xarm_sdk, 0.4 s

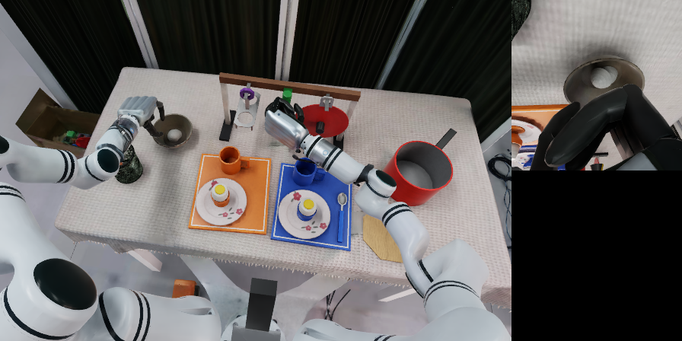R 552 2 177, 87 -3 -49, 6 100 5, 37, tips -24 98 118, -41 128 136, -37 79 86, -44 88 62, -63 86 55. L 498 342 84, 15 -42 -90, 98 15 9, 40, tips 6 91 118, 25 125 143, 24 83 82, 40 84 70, 57 81 61. Camera 5 1 834, 47 7 -88, 15 -99 0
right.set_servo_cartesian([552.2, 1.9, 177.2, 174.7, 60.4, 171.7])
right.set_gripper_position(305)
right.move_thumb(-23.5, 97.7, 118.0)
right.move_index(-40.7, 128.1, 136.3)
right.move_middle(-36.9, 78.9, 86.1)
right.move_ring(-44.1, 87.6, 61.9)
right.move_little(-63.3, 85.8, 54.7)
left.set_servo_cartesian([498.3, 341.6, 84.4, 174.2, 25.7, 96.1])
left.set_gripper_position(332)
left.move_thumb(6.0, 91.2, 118.5)
left.move_index(25.1, 124.7, 142.9)
left.move_middle(24.2, 83.2, 81.8)
left.move_ring(39.9, 83.9, 69.8)
left.move_little(57.1, 81.4, 60.7)

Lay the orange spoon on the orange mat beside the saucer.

right.set_gripper_position(367)
right.move_thumb(-23.2, 98.3, 117.2)
right.move_ring(-44.2, 87.6, 62.0)
right.move_little(-63.3, 85.8, 54.8)
left.set_servo_cartesian([469.0, 367.8, 125.0, 171.6, 20.1, 84.8])
left.set_gripper_position(255)
left.move_thumb(5.5, 92.3, 116.6)
left.move_index(24.9, 120.1, 141.7)
left.move_middle(24.1, 83.2, 81.6)
left.move_ring(39.9, 83.9, 69.9)
